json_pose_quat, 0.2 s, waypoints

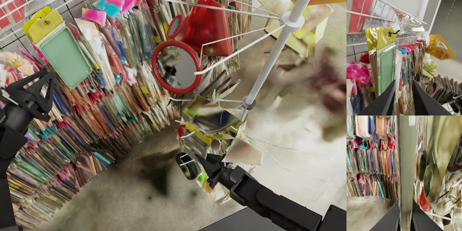R 379 -16 614, 90 42 -13, 43 -90 0, 10. L 603 283 904, 71 -71 1, -69 -69 22, 24. Camera 186 153 1380, 41 -17 -90, -39 -92 0
{"right": {"position": [0.379, -0.016, 0.614], "rotation": [0.143, -0.735, -0.166, -0.642], "gripper": 0.010}, "left": {"position": [0.603, 0.283, 0.904], "rotation": [0.342, 0.676, -0.198, 0.622], "gripper": 0.024}}

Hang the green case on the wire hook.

{"right": {"gripper": 0.025}, "left": {"position": [0.603, 0.283, 0.905], "rotation": [0.340, 0.676, -0.197, 0.623], "gripper": 0.025}}
